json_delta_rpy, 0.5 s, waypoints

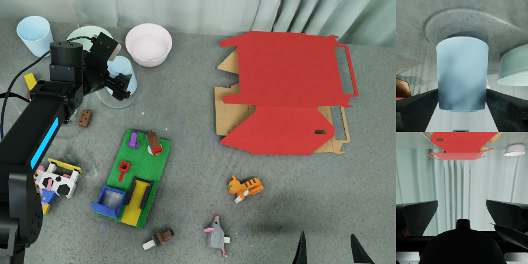R 244 -267 234, 99 -5 -15, 5 100 -1, 83. L 669 124 76, 63 -48 -61, 59 81 -2, 63. Camera 168 6 853, 40 -9 -91, -2 -100 8

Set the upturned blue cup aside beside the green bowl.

{"left": {"position": {"x": 5.8, "y": -1.8, "z": -8.8}, "rotation": {"roll": -0.6, "pitch": -1.6, "yaw": -0.1}, "grip": 0.63}}
